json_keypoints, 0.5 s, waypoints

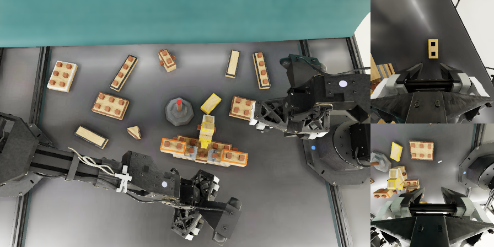R 30 -237 150, 1 -1 -100, -22 -98 1, 51. L -152 -67 43, -24 -40 -88, -87 49 2, 51. Camera -120 -7 704, 29 -2 -96, -3 -100 1
{"right": {"points": [28.9, -235.3, 270.4, 37.5, -202.4, 150.1, 21.9, -271.2, 150.8]}, "left": {"points": [-123.6, -19.0, 149.4, -183.2, -49.7, 43.8, -121.8, -84.3, 42.7]}}

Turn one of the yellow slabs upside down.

{"right": {"points": [30.2, -233.6, 268.3, 38.7, -202.0, 147.6, 22.8, -271.0, 149.2]}, "left": {"points": [-126.7, -19.3, 153.9, -187.0, -52.4, 49.5, -125.5, -86.7, 48.6]}}
